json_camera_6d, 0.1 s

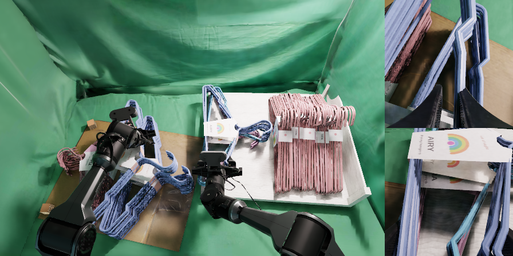R 86 108 874, 12 -43 89, 99 -1 -14, 78. L -191 34 853, -6 4 100, 97 -24 7, 14. Camera 910, -8 -54 -84
{"right": {"position": [0.086, 0.108, 0.874], "rotation": [-0.069, -0.902, -0.427, 0.991, -0.011, -0.135], "gripper": 0.078}, "left": {"position": [-0.191, 0.034, 0.853], "rotation": [-0.243, -0.970, 0.028, 0.968, -0.241, 0.067], "gripper": 0.014}}

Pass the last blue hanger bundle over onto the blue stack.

{"right": {"position": [0.081, 0.089, 0.852], "rotation": [-0.045, -0.877, -0.478, 0.995, 0.003, -0.100], "gripper": 0.037}, "left": {"position": [-0.191, 0.035, 0.853], "rotation": [-0.243, -0.970, 0.029, 0.968, -0.241, 0.068], "gripper": 0.000}}
